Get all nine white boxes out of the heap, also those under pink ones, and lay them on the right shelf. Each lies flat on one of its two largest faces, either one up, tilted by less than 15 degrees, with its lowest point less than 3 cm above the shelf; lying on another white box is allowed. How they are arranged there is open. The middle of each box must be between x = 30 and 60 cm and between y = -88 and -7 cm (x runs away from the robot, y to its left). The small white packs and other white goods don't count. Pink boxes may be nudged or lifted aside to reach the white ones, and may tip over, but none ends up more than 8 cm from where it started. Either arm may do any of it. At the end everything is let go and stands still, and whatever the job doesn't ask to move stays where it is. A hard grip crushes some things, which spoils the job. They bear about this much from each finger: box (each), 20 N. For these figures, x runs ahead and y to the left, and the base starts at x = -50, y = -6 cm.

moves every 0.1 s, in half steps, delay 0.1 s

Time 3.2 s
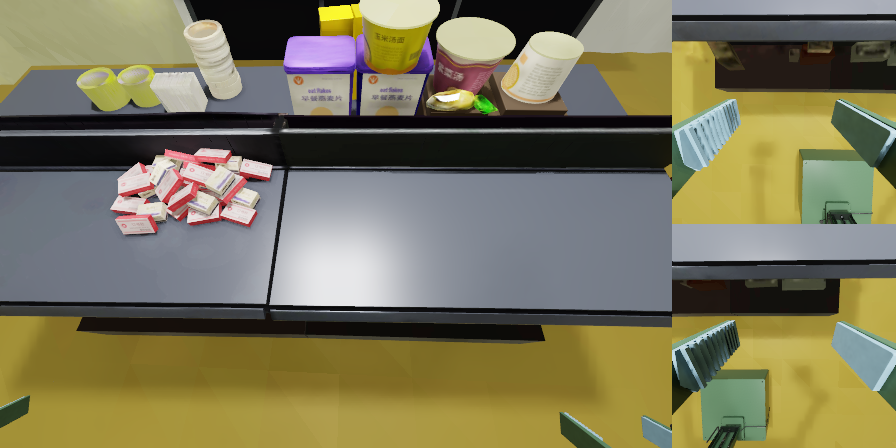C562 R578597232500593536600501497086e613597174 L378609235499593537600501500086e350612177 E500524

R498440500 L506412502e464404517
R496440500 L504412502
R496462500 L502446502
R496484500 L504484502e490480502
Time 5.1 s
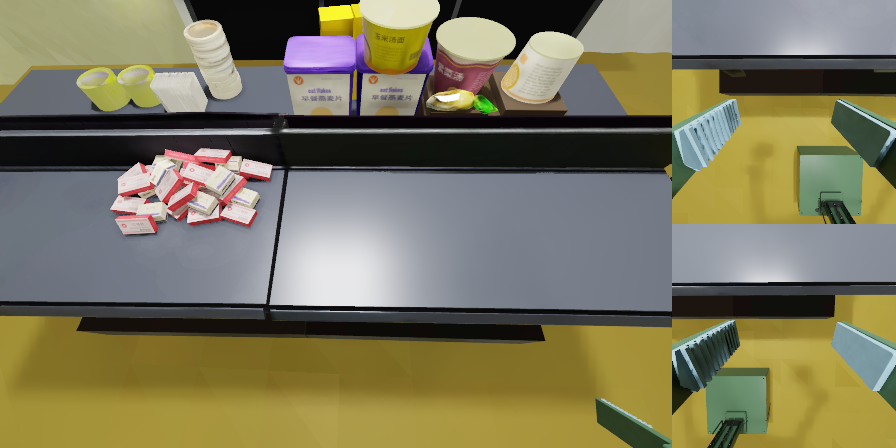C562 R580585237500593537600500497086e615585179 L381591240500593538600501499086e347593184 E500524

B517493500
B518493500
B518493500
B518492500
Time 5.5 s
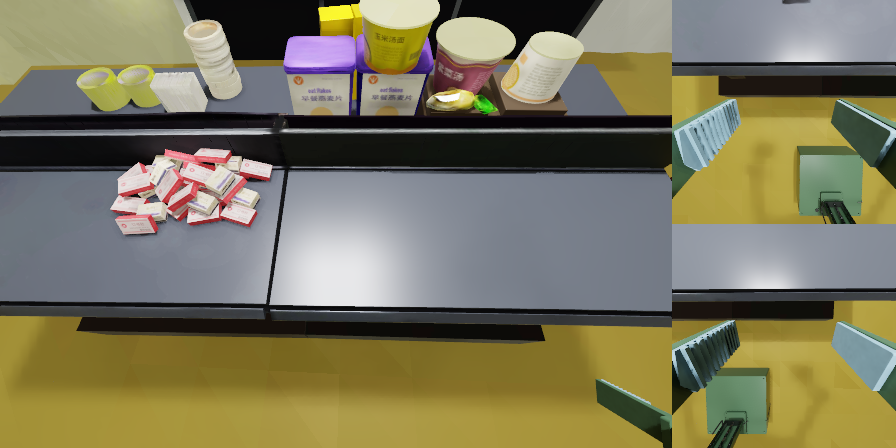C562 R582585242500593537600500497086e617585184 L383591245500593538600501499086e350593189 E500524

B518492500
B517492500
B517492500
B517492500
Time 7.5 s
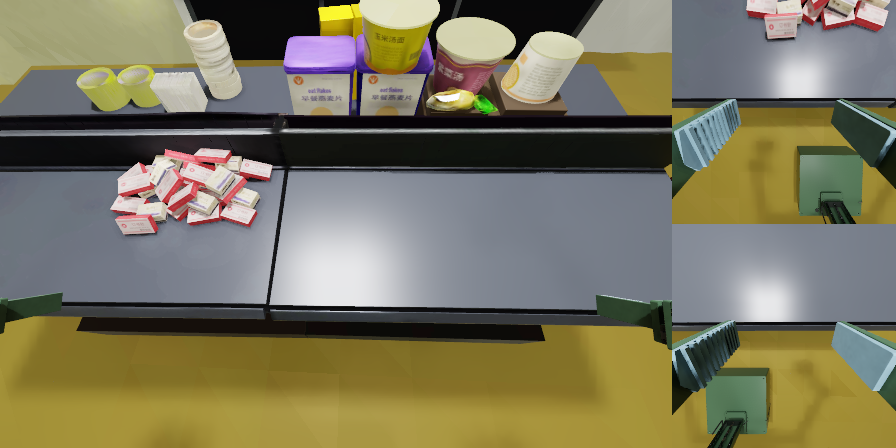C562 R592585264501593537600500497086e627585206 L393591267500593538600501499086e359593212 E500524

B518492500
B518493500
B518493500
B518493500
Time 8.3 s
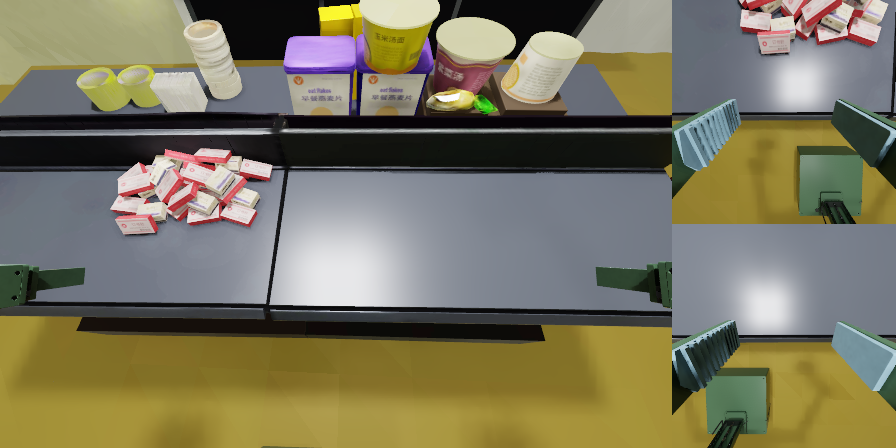C562 R596585273501593537600500497086e631585215 L397591276500593538600501499086e363593221 E500524

B518492500
B518492500
B518492500
B518492500
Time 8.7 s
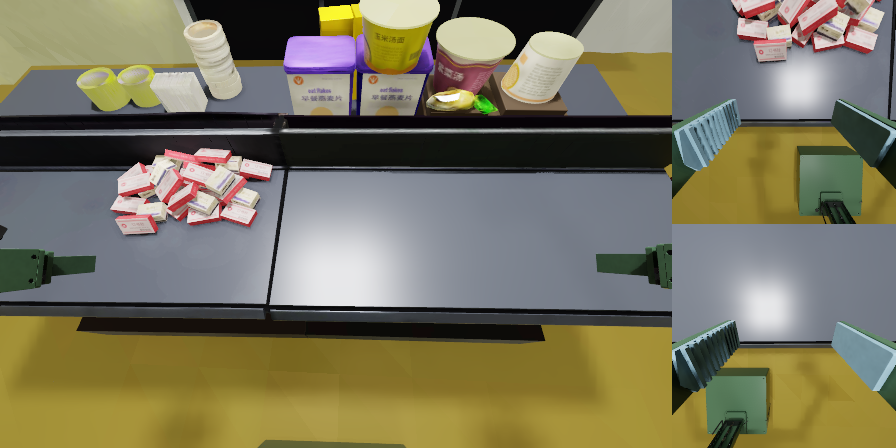C562 R598585278501593537600500497086e633585220 L399591281500593538600501499086e365593225 E500524

B518492500
B518492500
B517493500
B517493500
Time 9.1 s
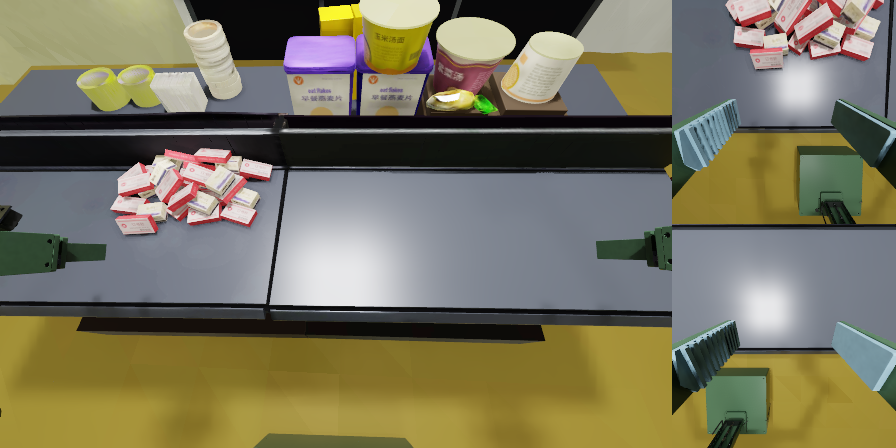C562 R599585282501593537600500497086e635585224 L401591285500593538600501499086e367593229 E500524

B517493500
B518492500
B518492500
B518492500
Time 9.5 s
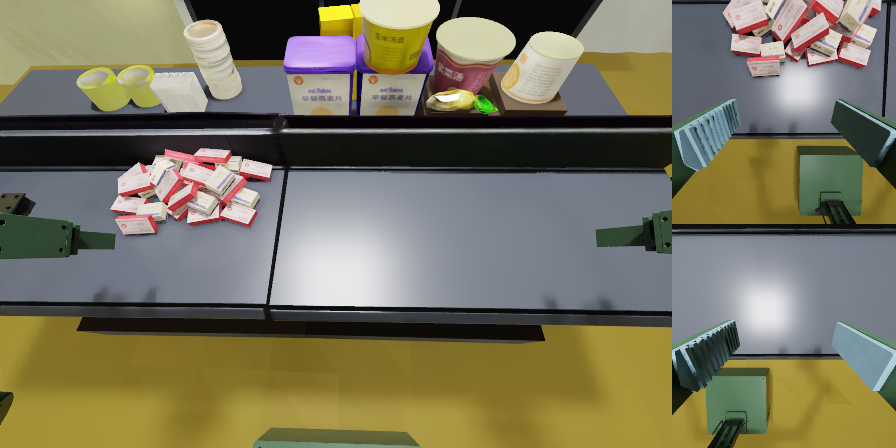C562 R601585286501593537600500497086e636585228 L403591289500593538600501499086e369593233 E500524

B518492500
B517492500
B517492500
B517492500
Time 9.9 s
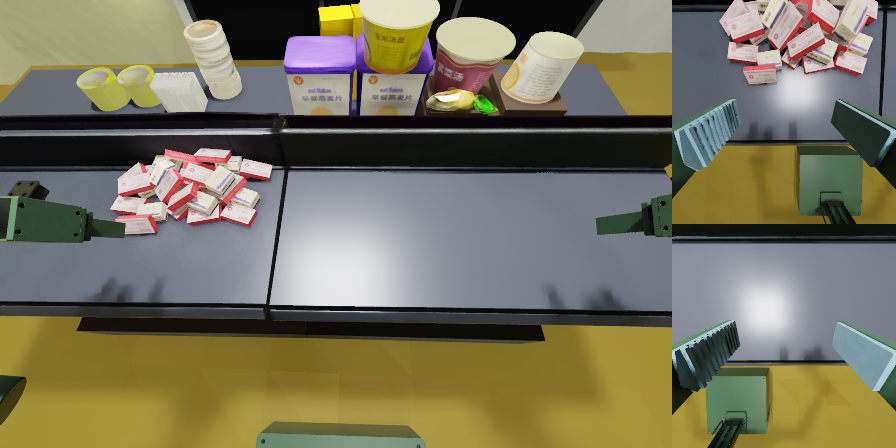C562 R604585291501593537600500497086e639585233 L405591294500593538600501499086e371593239 E500524

B518492500
B518492500
B518492500
B518493500
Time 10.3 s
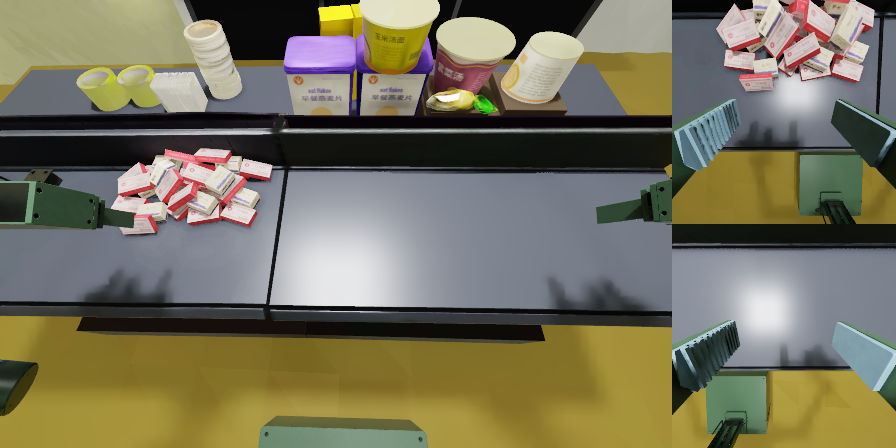C562 R606585296501593537600500497086e641585237 L407591299500593538600501499086e373593243 E500524

B517493500
B517493500
B517492500
B518492500
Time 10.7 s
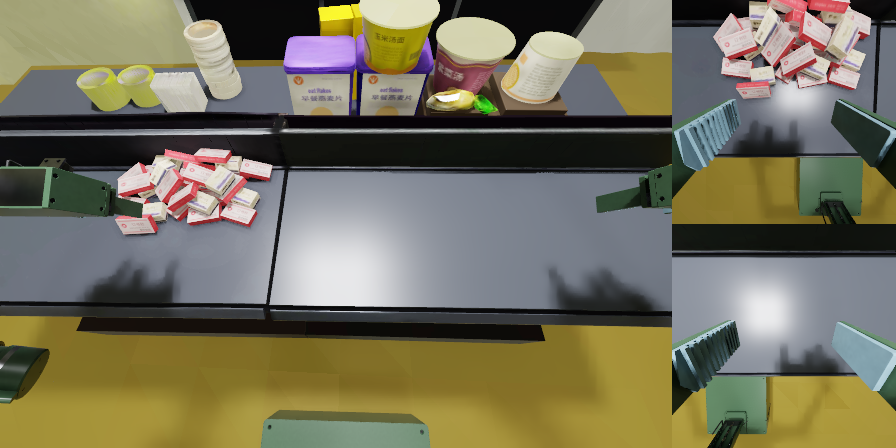C562 R607585300501593537600500497086e643585242 L409591303500593538600501499086e375593247 E500524

B518492500
B518492500
B518492500
B518492500
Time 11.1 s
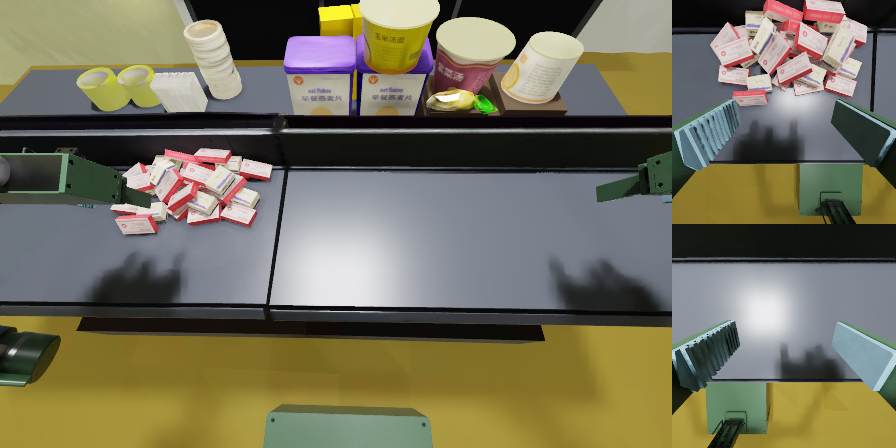C562 R609585304501593537600500497086e644585246 L411591307500593538600501499086e377593251 E500524

B518492500
B518492500
B517492500
B513494500
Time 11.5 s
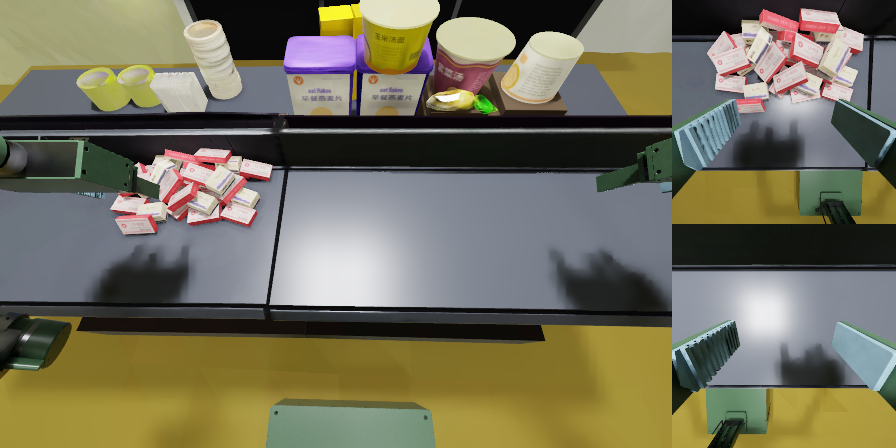C562 R611585308501593537600500497086e646585250 L413591311500593538600501499086e379593256 E500524

B508496500
hold
hold
hold
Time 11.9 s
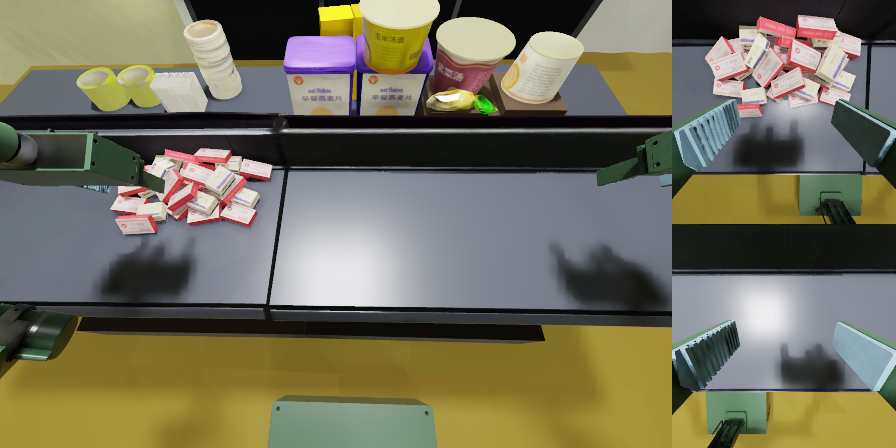C562 R613585311501593537600500497086e648585253 L414591314500593538600501499086e380593259 E500524

E570583
E570583
E525536
E502505
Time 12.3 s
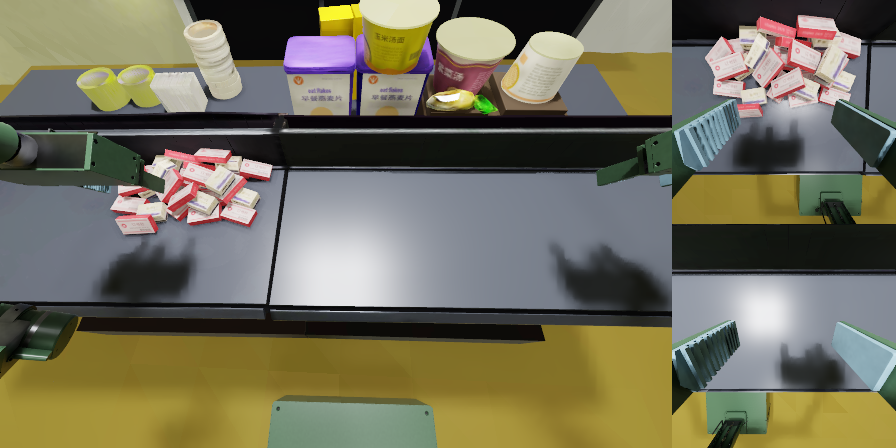C562 R613585311501593537600500497086e648585253 L414591314500593538600501499086e380593259 E514540

hold
hold
L514502509497506503500e505492507
L550516532491522510500e517474522
L582532556487536520500e531454536
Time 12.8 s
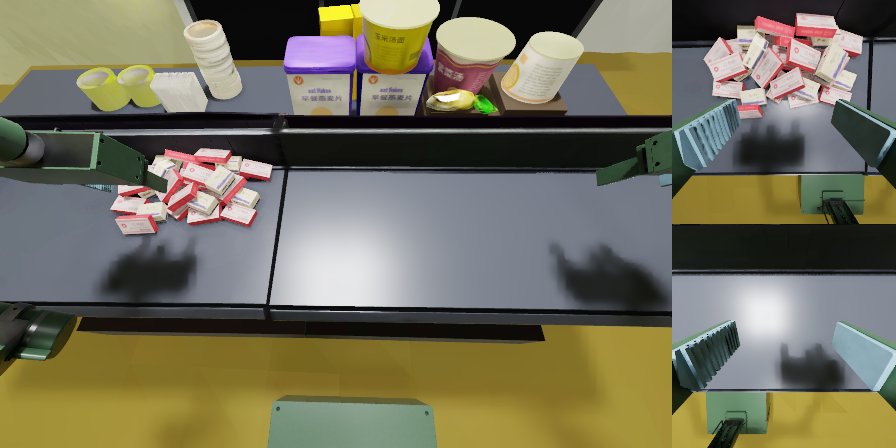C562 R613585311500593537600500497086e648585253 L415592315499593537600502498086e380593259 E514541

L593546567485540529500e539440544
L584550565486538532500e541434542
L558544552489530528500e535442533
L529526535494518517500e524462520
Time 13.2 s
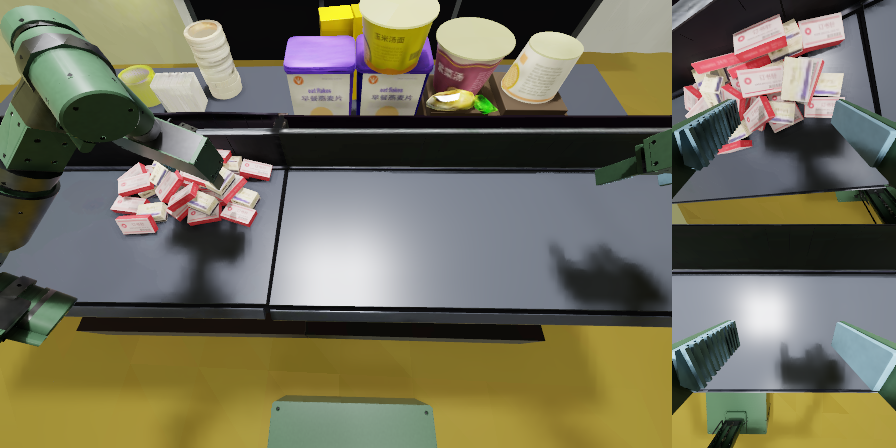C562 R612585312500593537600500498086e647585254 L433601328490596528593519468086e388582267 E514541

L509508512498506508500e508484508
hold
hold
hold
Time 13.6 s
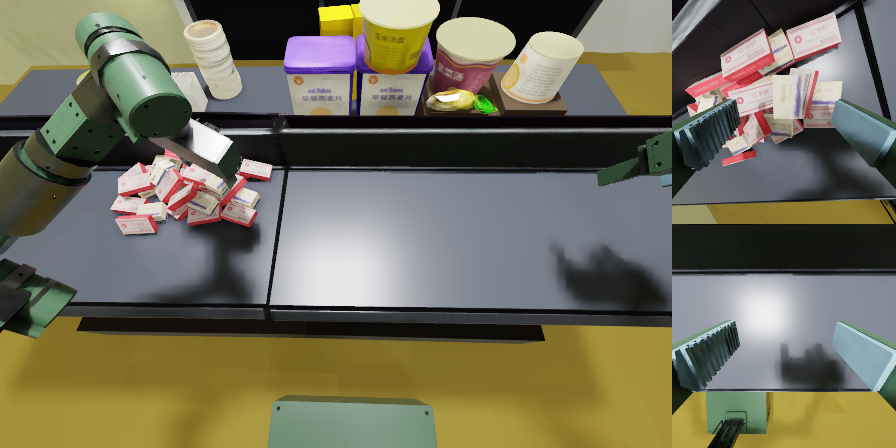C562 R613585311501593537600500497086e648585253 L437605333484595526588526460086e391577270 E514541

hold
L500506502500500500465
L499512504500500500465
L499510504500500500482
L499510504
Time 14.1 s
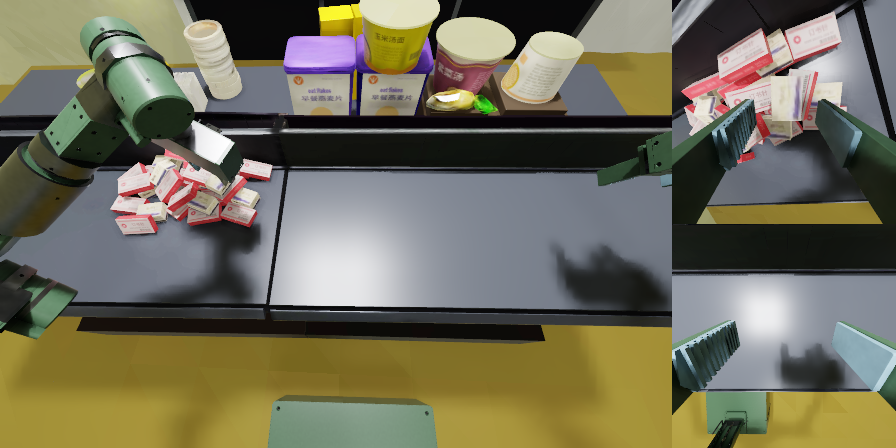C562 R613585311501593537600500497086e648585253 L437606333484595526588525460055e391577270 E514541

L499508504
L500508502
L502508502
L499508504
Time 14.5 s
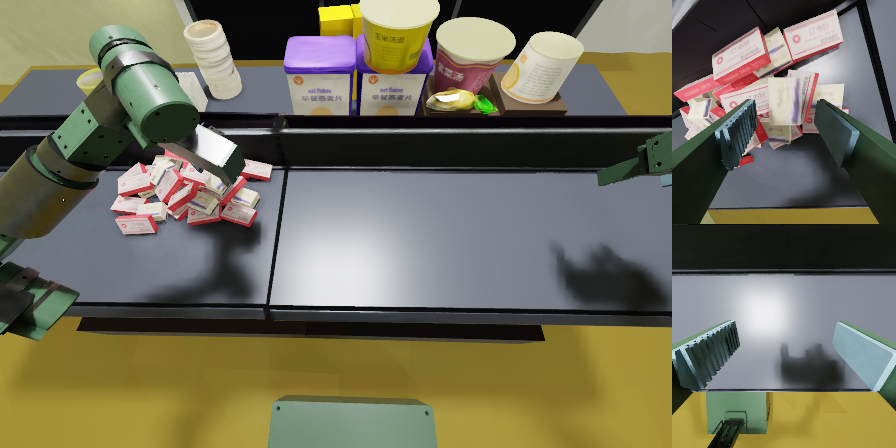C562 R613585311501593537600500497086e648585253 L437608333485595526588525460053e391578270 E514541

L499508504
L500508502
L500508502
L499508504498500498500
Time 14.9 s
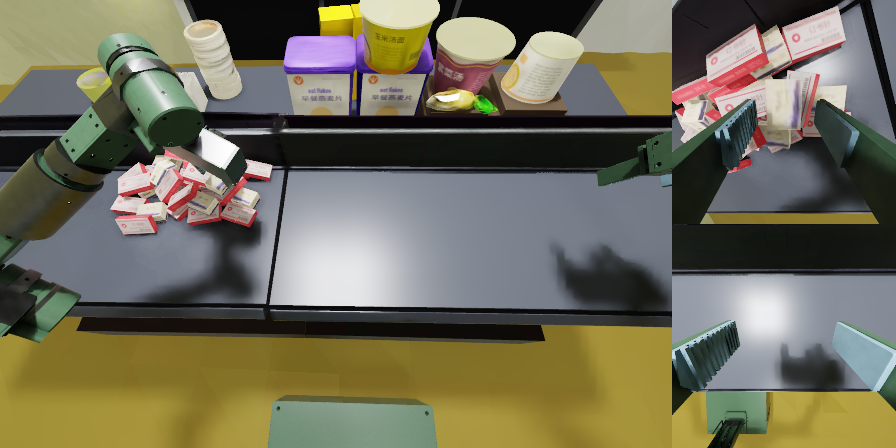C562 R613585311501593537600500497086e648585253 L438610334485595526588525460053e391579270 E514541

L499506504
L500508502
L500506502
hold
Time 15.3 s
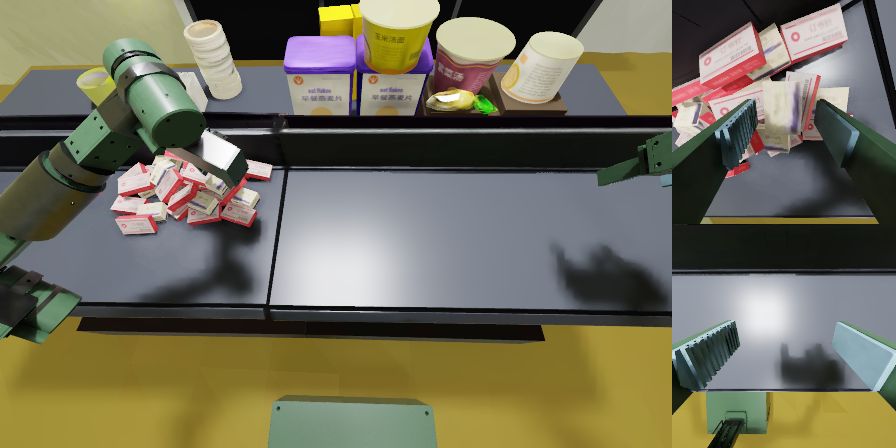C562 R613585311501593537600500497086e648585253 L438612335485596525588524460053e391580269 E514541

hold
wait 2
L498502500
L496504501
L495506503502500502500
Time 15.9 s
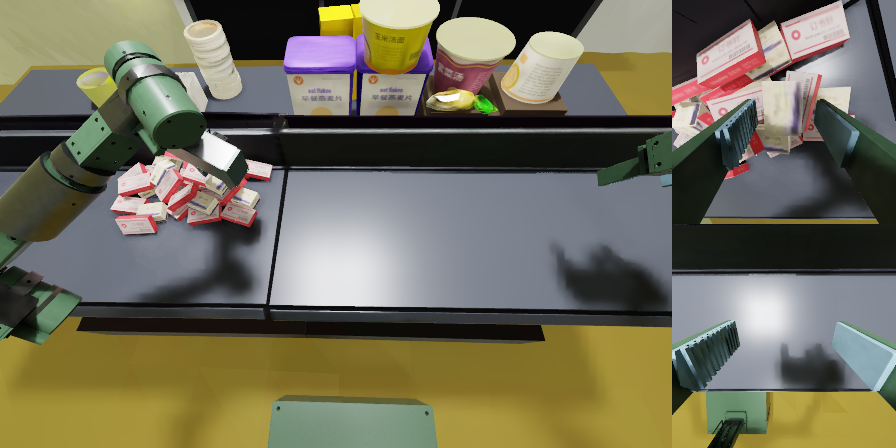C562 R613585311501593537600500497086e648585253 L437612335485596525588524460053e391580269 E514541

L496506501
L498506502
L497506503
L498508502
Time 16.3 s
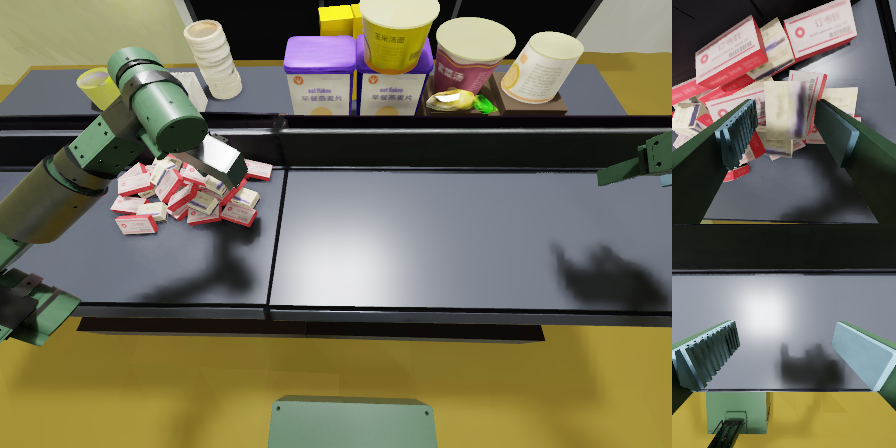C562 R613585311501593537600500497086e648585253 L437614335485595526588525460053e390581269 E514541

L498508502e505512495
L500504502e507510497
hold
hold
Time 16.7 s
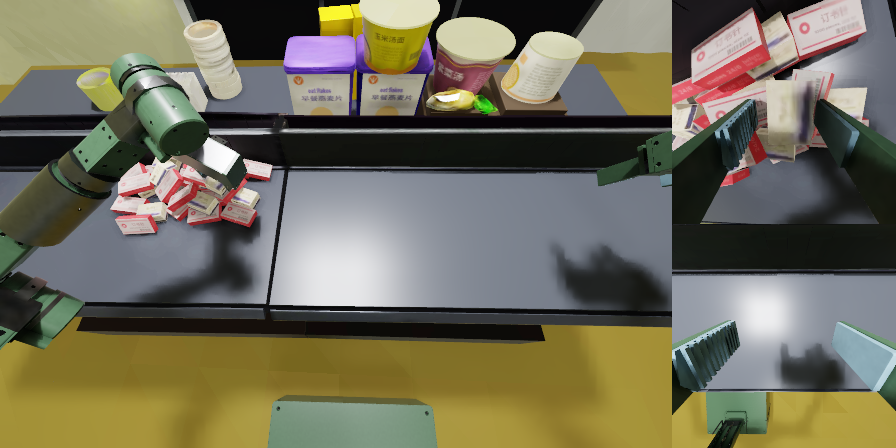C562 R613585311501593537600500497086e648585253 L436615336484595526588525460053e390582268 E514541

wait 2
L500498500500500500495
L500498500500500500495
L500500500500500500491
L500500500500500500491
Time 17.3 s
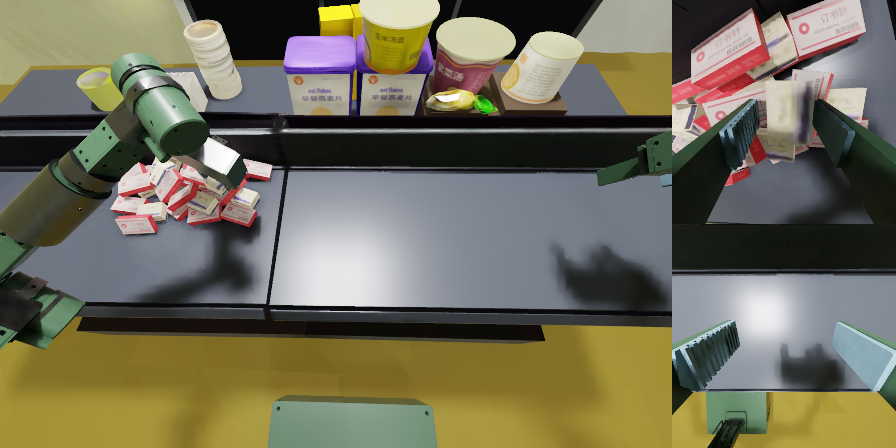C562 R613585311501593537600500497086e648585253 L436615336484595526588525460050e390582268 E514541

L500498500500500500491
L500498500500500500491
L500500500500500500491
L500500500500500500492
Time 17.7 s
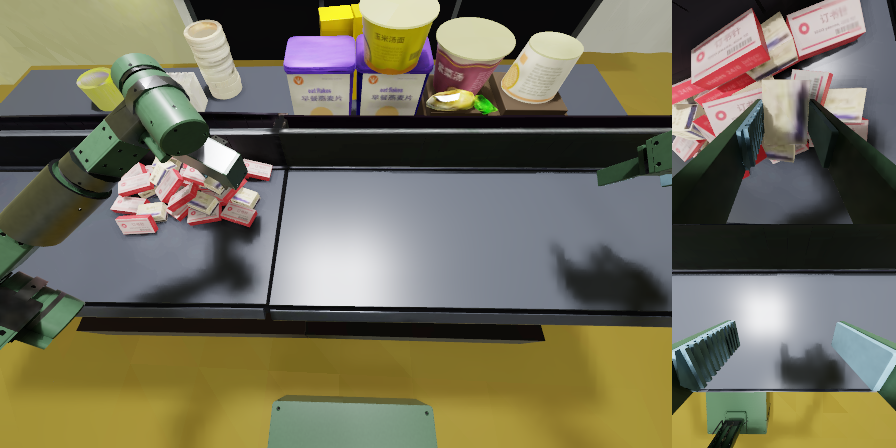C562 R613585311501593537600500497086e648585253 L436615336484595526588525460036e390582268 E514541

L500500500500500500495
L500498500500500500495
L500494500500500500505
L500492500
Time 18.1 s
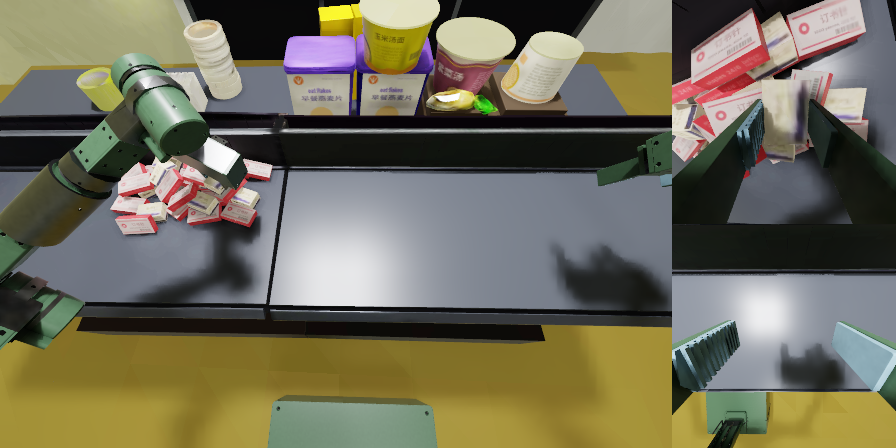C562 R613585311501593537600500497086e648585253 L436615336484595526588525460036e391582268 E514541

L500474500
L500458500
L500444500
L500436500
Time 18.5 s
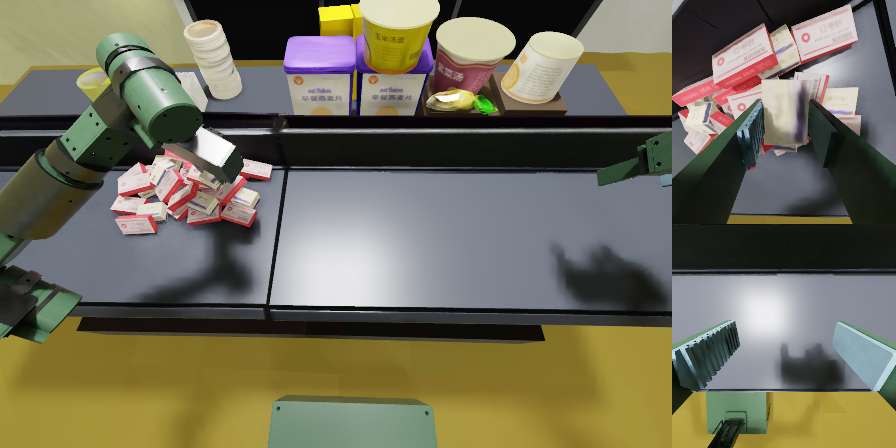C562 R613585311501593537600500497086e648585253 L435611336484595526588526460036e391580269 E514541

L502462500
L502490500
hold
hold
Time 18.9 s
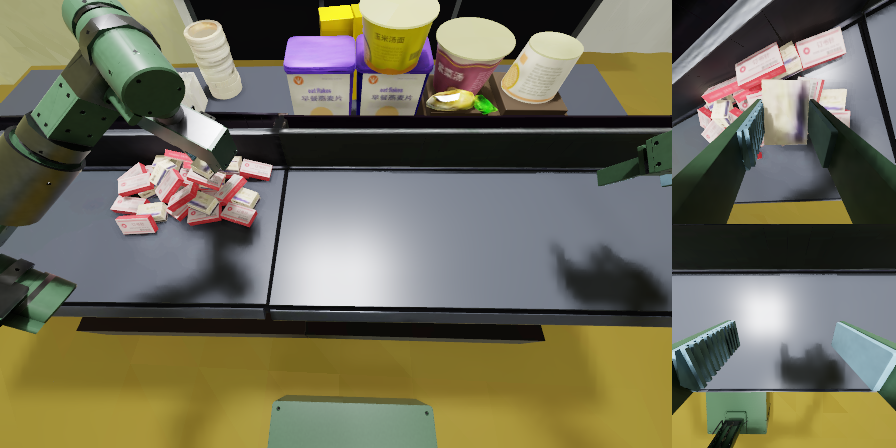C562 R613585311501593537600500497086e648585253 L435602336484595526588525460036e393575271 E514541

hold
L513502505500500498500e510500502
L551510518500498492500e539502507
L602520531499498485500e577504511
L647528538500498482500e612504513
L682534532498498481500e638500507
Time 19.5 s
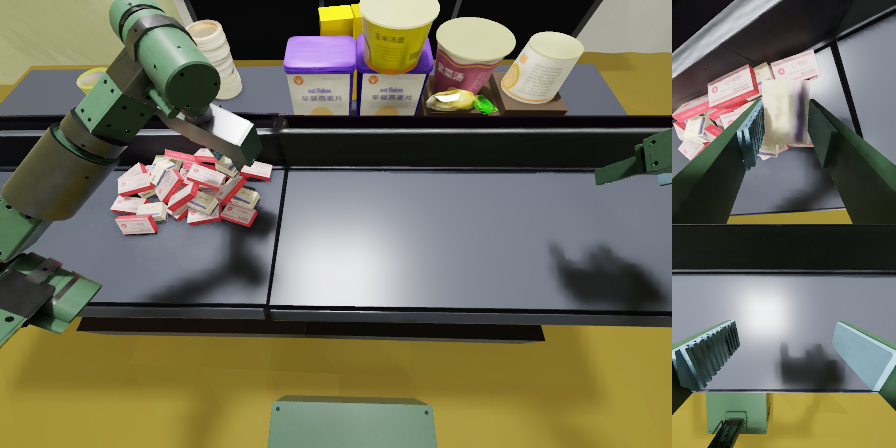C562 R612585312500593537600500498086e647585254 L450606340491596525590518462036e404576272 E514541

L705538519496500481500e654494499
L713536502496502481500e657488487
L709536483496502483500e654484474
L693532467497502487500e639480467
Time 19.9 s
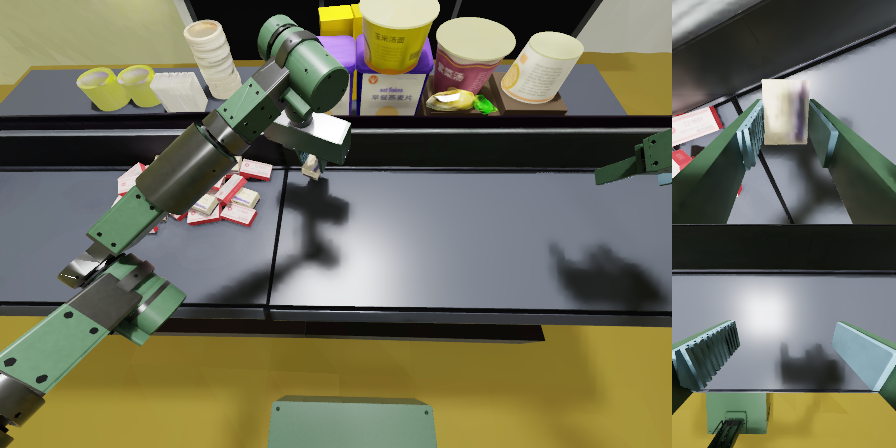C562 R612585312500593537600500498086e647585254 L487614344503597523592506462036e432575272 E514541

L662528457498504491500e617476465
L622520460497504495500e587480469
L572510473e554484480
L527500490e518496492
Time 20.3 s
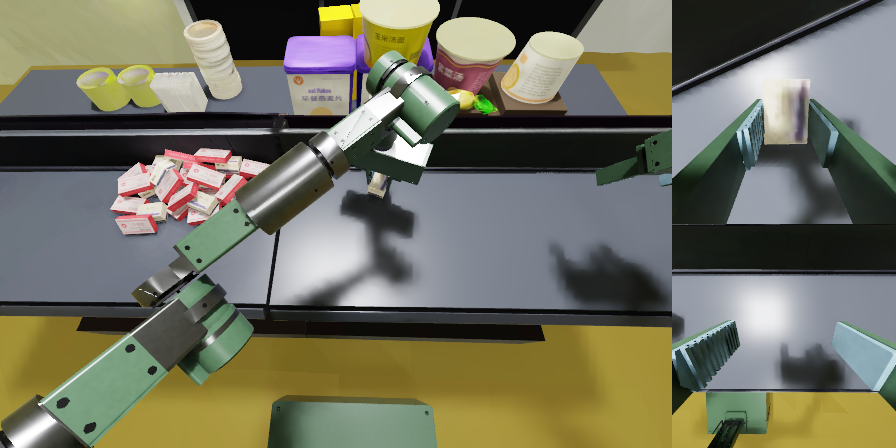C562 R612585311500593537600500498086e648585253 L523620336511597521591499460036e457570265 E514541

L504498499
hold
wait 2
L502504500
L502508500500502498500
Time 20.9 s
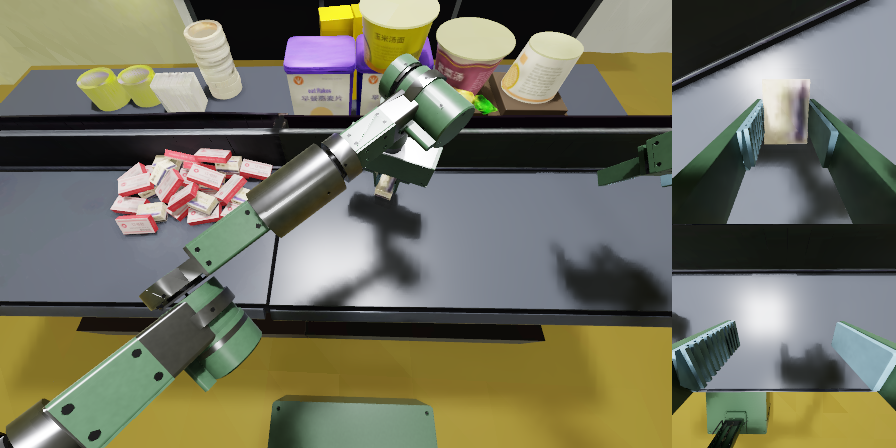C562 R613585311501593537600500497086e648585253 L527621335511597521591498459036e460569264 E514541

L500508500
L498510500
L500508500e488494508
L500508502e488492509
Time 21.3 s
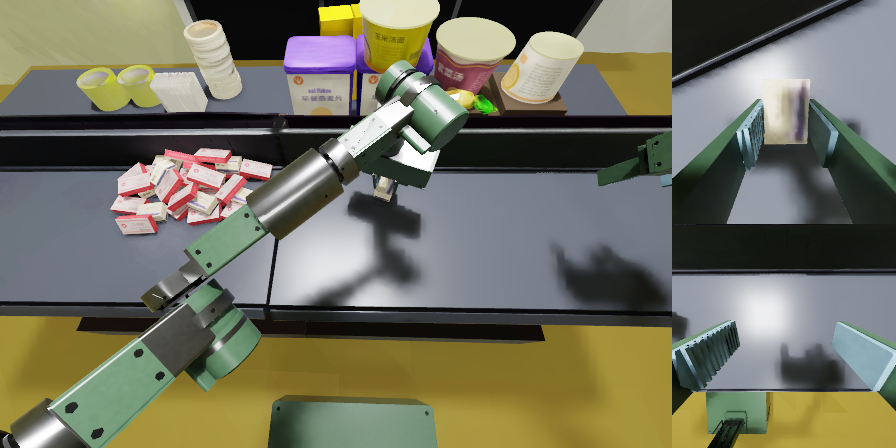C562 R613585311501593537600500497086e648585253 L526623335512597520591498459036e460571264 E514541

L500508502
L500508500
L500508500
L502508500
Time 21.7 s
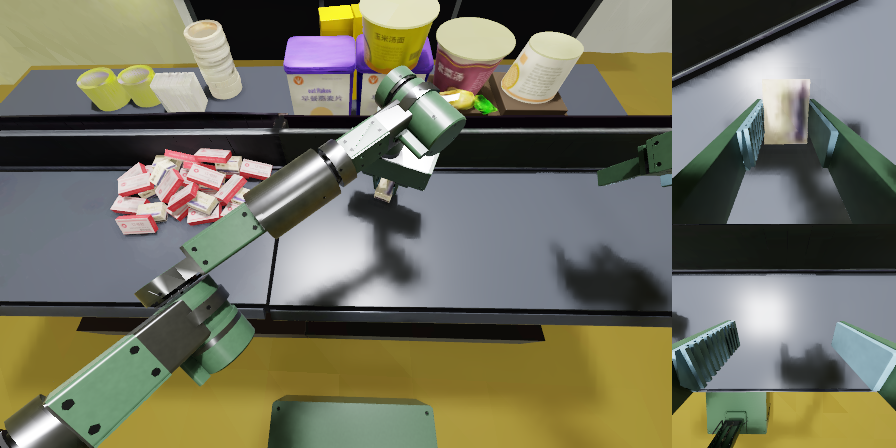C562 R613585311501593537600500497086e648585253 L527624336512597521591498458036e458570265 E514541

L500510500
L500506500e488496508
Le488492508
hold
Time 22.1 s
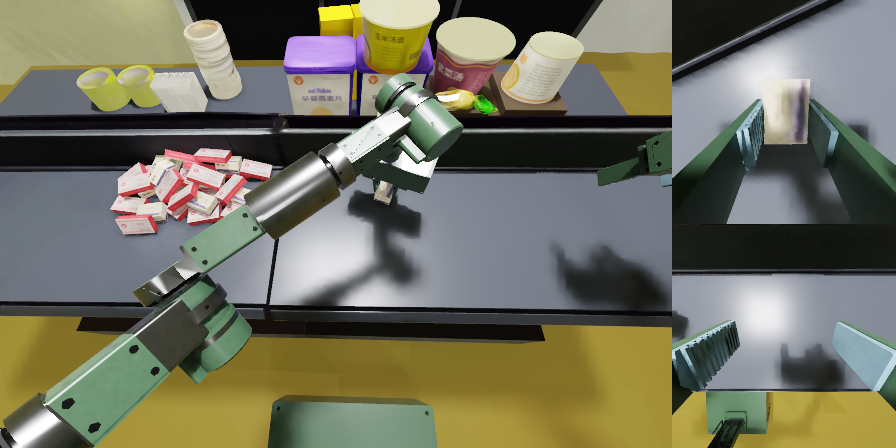C562 R613585311501593537600500497086e648585253 L527626335512597521591498458036e458571265 E514541

hold
hold
L500498500500500500535
L500500500500500500535
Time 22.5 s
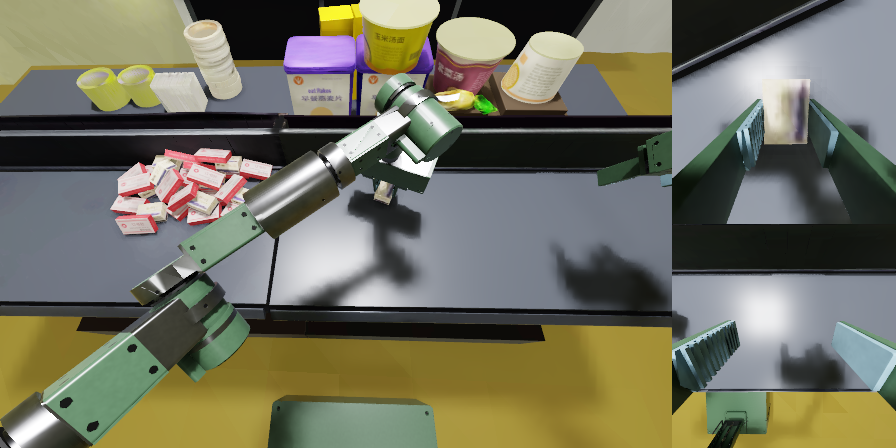C562 R613585311501593537600500497086e648585253 L527626335512597521591498458043e457570266 E514541

L500500500500500500520
hold
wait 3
L497474495
L494448488
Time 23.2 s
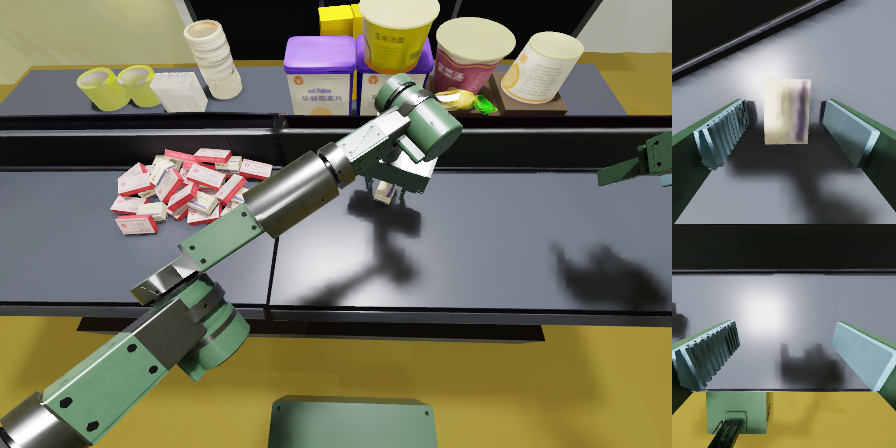C562 R613585311501593537600500497086e648585253 L527626336512597521591498458070e457570266 E514541

L495426495
L500410500
L462418497500496500500
L422436492500492500500
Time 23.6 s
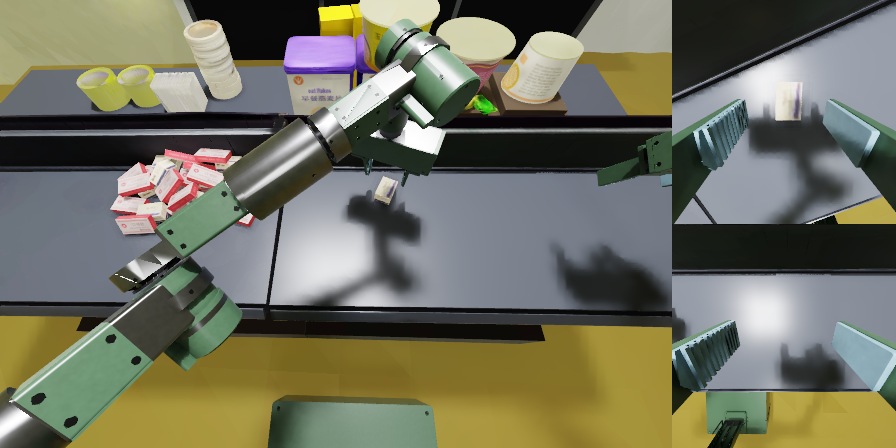C562 R613585311501593537600500497086e648585253 L524609334512597521591498459070e454564268 E514541

L409444494500490502500
L405446493498490502500
L407444493498490502500
L411442494500490502500
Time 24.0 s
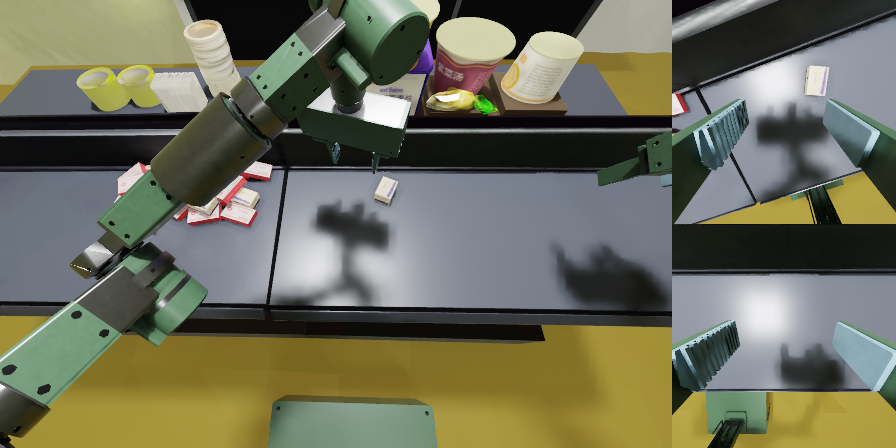C562 R613585311501593537600500497086e648585253 L508598332510597521594498465070e443566272 E514541

L407442493500488502500
L408442491498490502500
L410442492498490502500
L407440493500488502500
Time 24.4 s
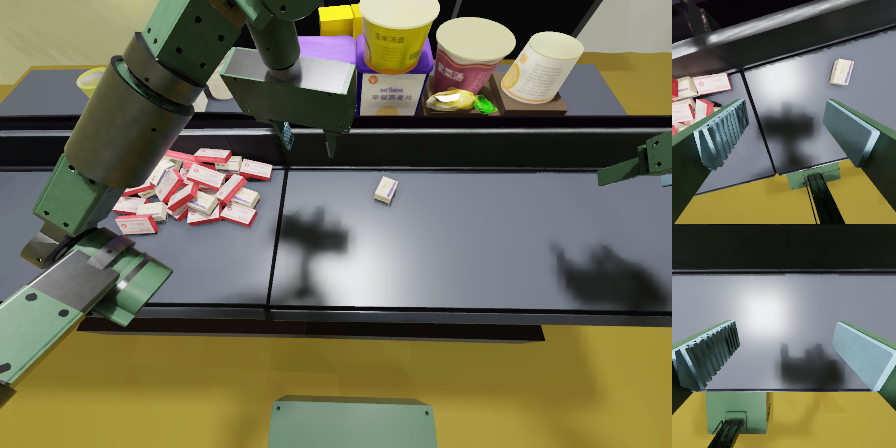C562 R613585311501593537600500497086e648585253 L486584330507598520596499474070e430564275 E514541

L449466497
L487492501
hold
hold
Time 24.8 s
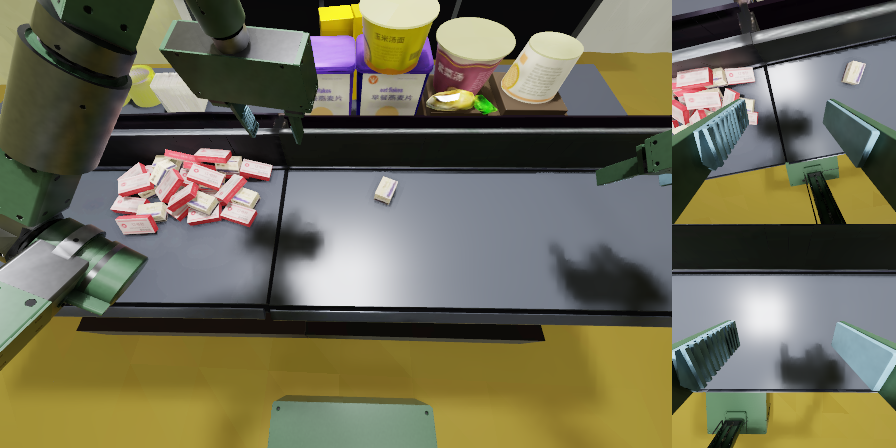C562 R612585311500593537600500498086e648585253 L476578330505598520598499478070e424562276 E514541

hold
L489506502e490504500
L458520511499498498500e459516501
L419540522499492496500e420530498
L382558524500488498500e387540491
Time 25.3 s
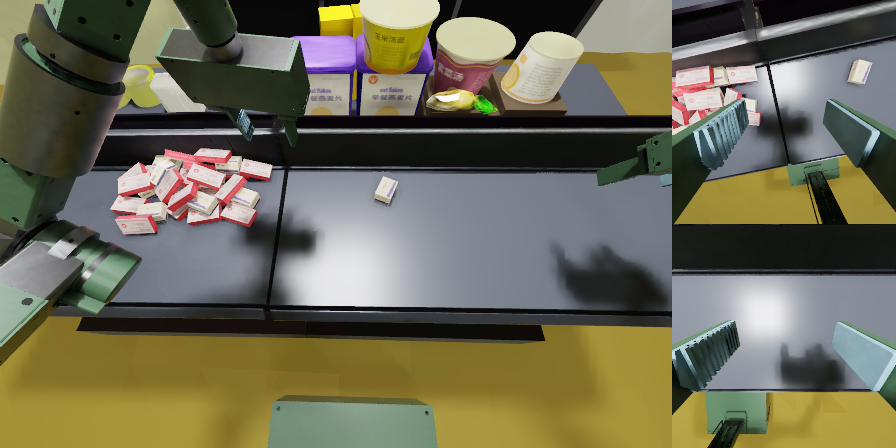C562 R613585311501593537600500497086e648585253 L473580330506598520598499478070e421563276 E514541

L350570517498488498500e361546479
L332576507498488500500e344544463
L324578491498486502500e339538449
L323574474497488503500e341530433
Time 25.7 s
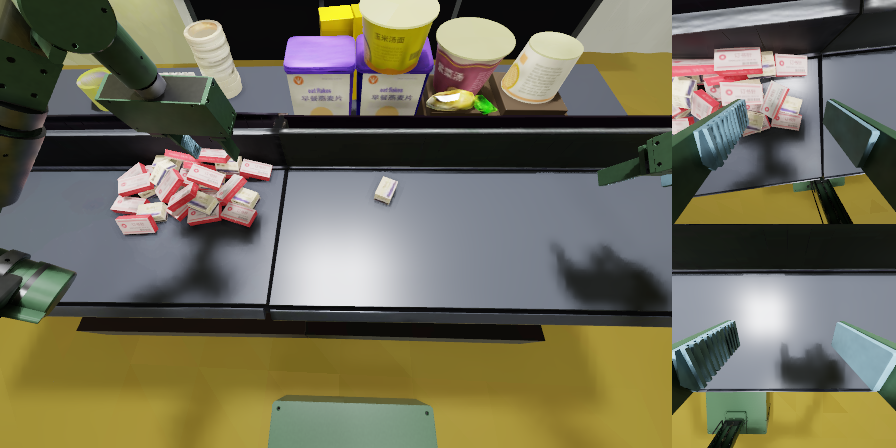C562 R613585311501593537600500497086e648585253 L439596334506598520599496488070e389573270 E514541

L335566460497490505500e353516426
L349556453497490505500e368506423
L376542451497492505500e393498429
L409528459497494505500e425492444
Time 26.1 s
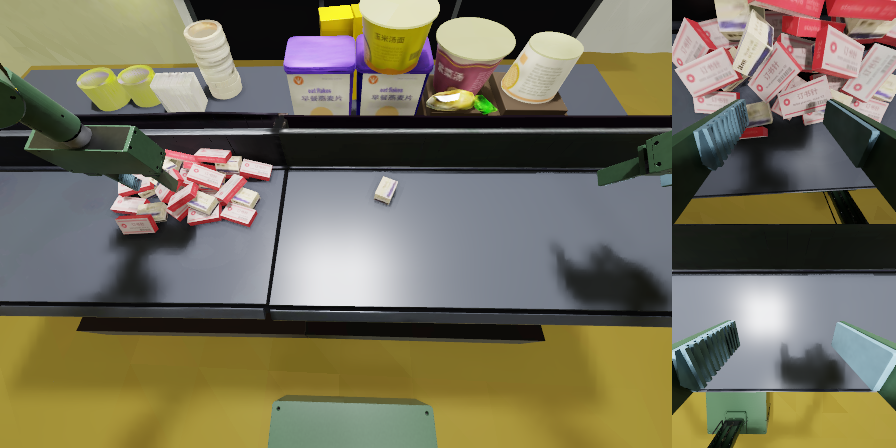C562 R613585311501593537600500497086e648585253 L406609325502598518600499495070e360576256 E514541

L448516476e457492465
L479506491e485496486
L495500497
hold
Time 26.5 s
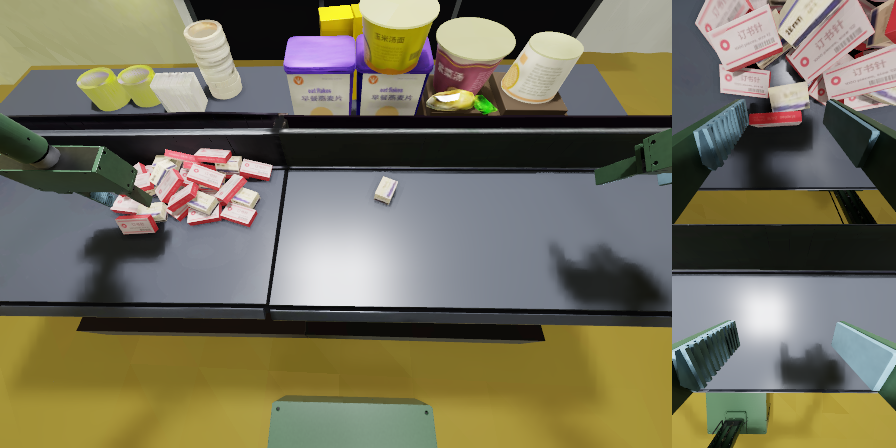C562 R612585312500593537600500498086e647585254 L395612320499599517600501498070e350575248 E514541

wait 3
L501504502
L501510504
L499510504
L500508502
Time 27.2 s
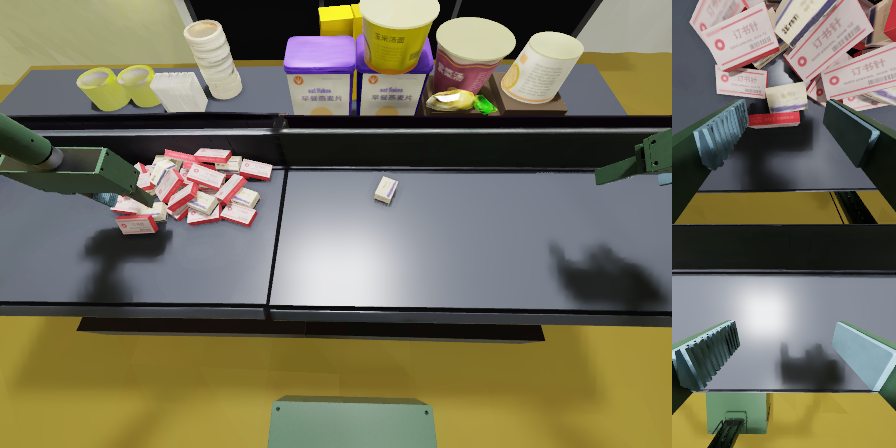C562 R612585312500593537600500498086e648585254 L396613320500599517600501497070e351576248 E514541

L501508502
L501508504
L500508502
L500508502
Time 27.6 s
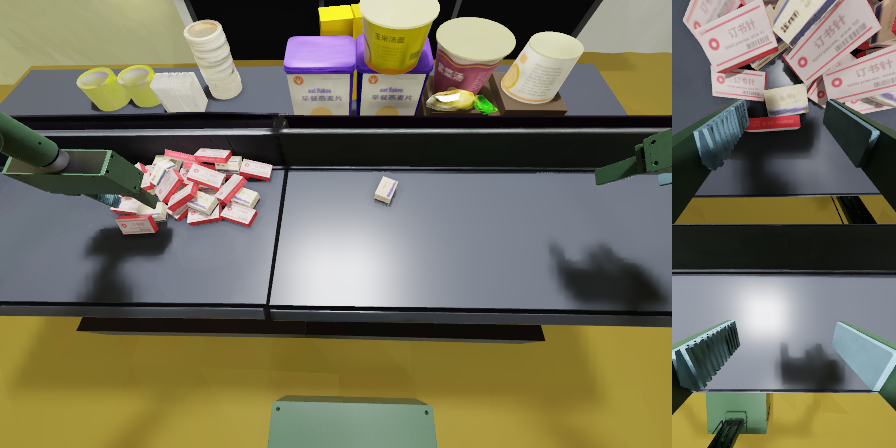C562 R612585312500593537600500498086e648585254 L396615321500599517600501497070e351577248 E514541

L501508502
L499508504
L499508504
L500508502
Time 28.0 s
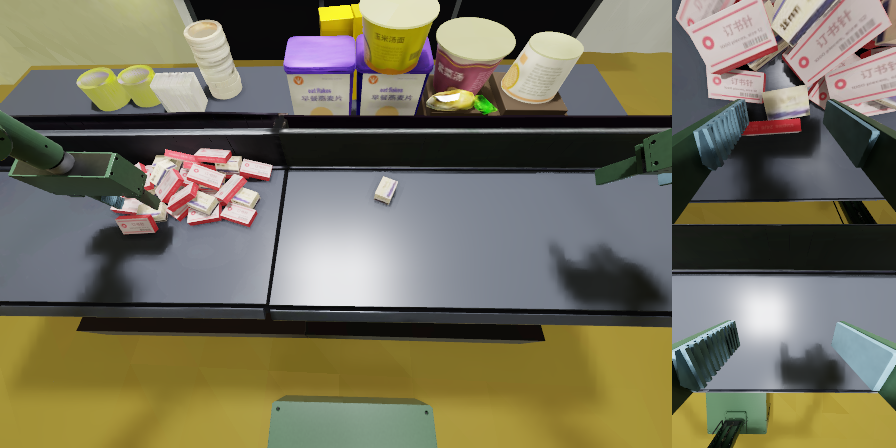C562 R612585312500593537600500498086e648585254 L396617321500599517600501497070e351577248 E514541

L500508502
L500506502
L500504502
hold
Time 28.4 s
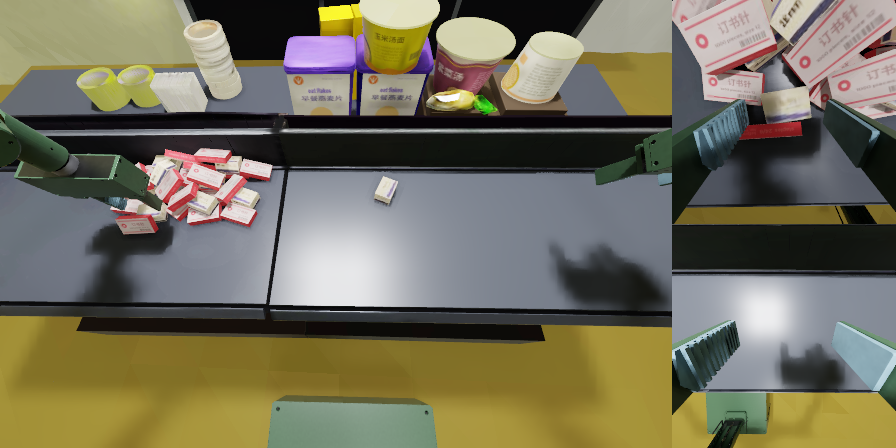C562 R612585312500593537600500498086e648585254 L396618322500599517600501497070e351578248 E514541

hold
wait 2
L500502500501498502500
L500506502
L498508501
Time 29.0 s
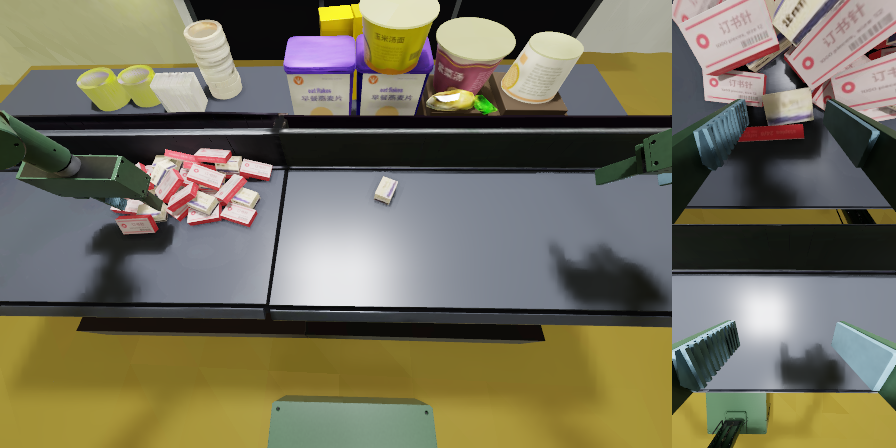C562 R612585312500593537600500498086e648585254 L396619322499598517600502498070e351578247 E514541

L498506501
L498508501
L500508500
L500508500
